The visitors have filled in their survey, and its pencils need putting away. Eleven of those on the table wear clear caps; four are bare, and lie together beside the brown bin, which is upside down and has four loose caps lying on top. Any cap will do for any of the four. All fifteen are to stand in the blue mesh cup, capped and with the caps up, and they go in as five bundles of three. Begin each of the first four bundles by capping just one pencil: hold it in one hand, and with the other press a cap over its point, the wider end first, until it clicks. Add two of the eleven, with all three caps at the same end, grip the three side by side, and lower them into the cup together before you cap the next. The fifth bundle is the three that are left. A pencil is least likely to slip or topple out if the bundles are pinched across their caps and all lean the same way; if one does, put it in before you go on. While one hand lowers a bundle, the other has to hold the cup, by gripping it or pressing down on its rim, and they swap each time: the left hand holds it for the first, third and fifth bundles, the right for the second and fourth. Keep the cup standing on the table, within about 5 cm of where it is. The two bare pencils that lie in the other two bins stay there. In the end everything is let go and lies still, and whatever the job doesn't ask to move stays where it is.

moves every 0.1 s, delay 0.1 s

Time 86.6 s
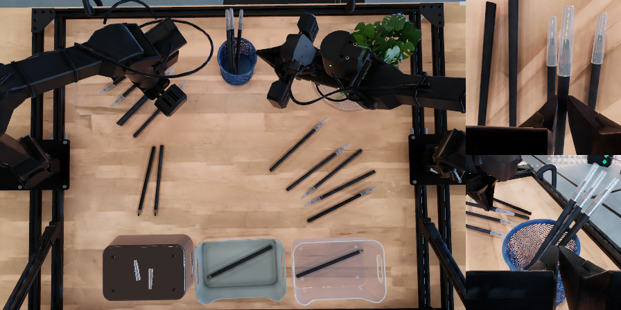C588 R510683310416539537540500591000 L454704294500600501572500431007

L503499496
hold
hold
hold
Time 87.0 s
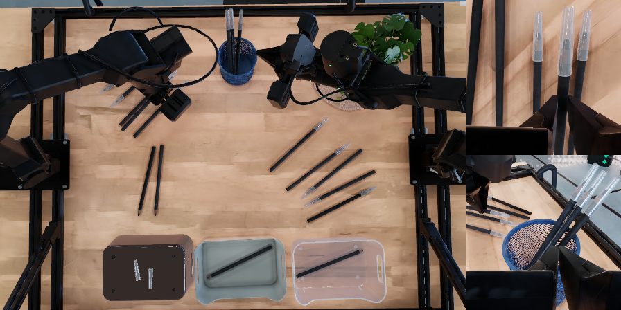C588 R510683310416539537540500591000 L454705294500600501573500432007

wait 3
L500507500
L500513501
L499522500
L500526500
L500518500
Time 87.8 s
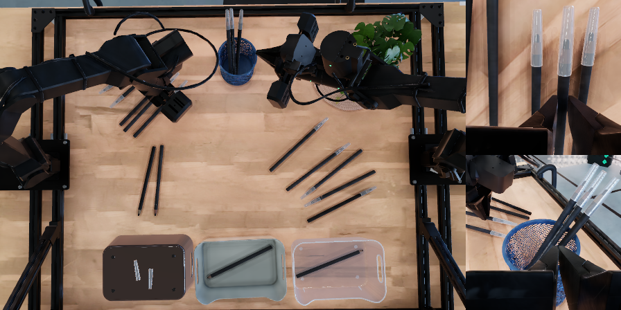C588 R510683310416539537540500591000 L454712294500600501573500432007

L500508501
L500503501
hold
L500500500500501500514
